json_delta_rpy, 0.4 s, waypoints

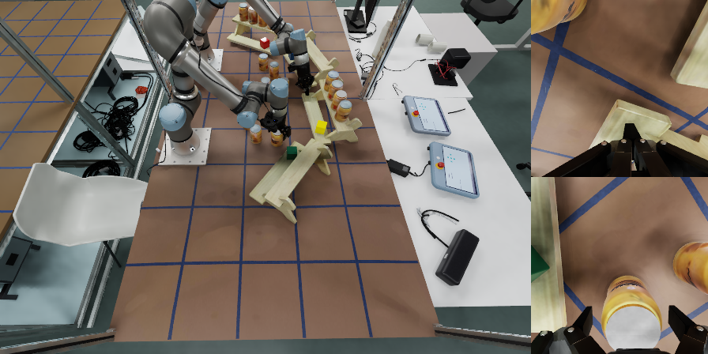R 483 -342 54, 0 0 -100, -81 59 0, 88. L 669 -29 58, 26 -39 -88, 84 54 1, 0. Camera 428 -1130 1005, -1 49 -87, 100 0 -1

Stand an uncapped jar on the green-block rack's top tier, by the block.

{"right": {"position": {"x": -0.1, "y": 0.0, "z": 1.8}, "grip": 0.55}, "left": {"position": {"x": -0.9, "y": 1.0, "z": -2.0}, "rotation": {"roll": 0.2, "pitch": 0.3, "yaw": 0.1}}}
